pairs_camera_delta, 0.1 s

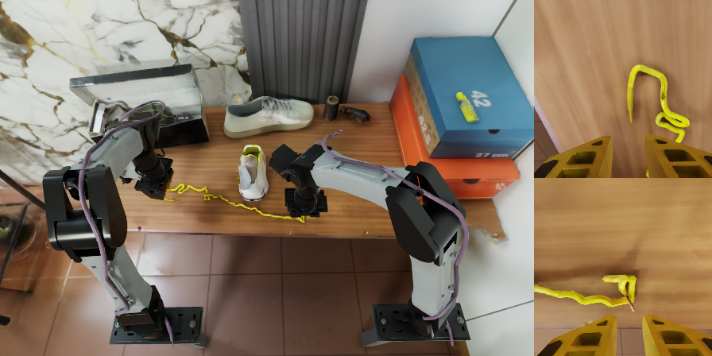R 98 97 873, 3 52 85, 100 -1 -3, 16. L -284 34 896, 2 53 85, 20 -83 52, 21. Camera 844, -3 -51 -86

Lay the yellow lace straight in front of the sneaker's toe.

R: position x=+1 y=+7 z=+9 rotation rx=-0.1 ry=-0.1 rz=-0.2 grip=+1 | L: position x=+1 y=+8 z=+15 rotation rx=+0.0 ry=-0.1 rz=-0.9 grip=+1
